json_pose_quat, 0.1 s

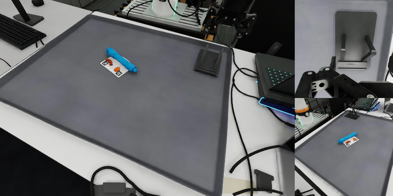R 357 348 104, -1 1 -100, -5 100 1, 88. Camera 903 304 414, -52 -23 -83, -43 90 2
{"arm": {"position": [0.357, 0.348, 0.104], "rotation": [0.006, 0.026, -1.000, -0.004], "gripper": 0.088}}

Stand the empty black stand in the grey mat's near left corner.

{"arm": {"position": [0.359, 0.345, 0.134], "rotation": [-0.001, 0.029, -1.000, 0.000]}}
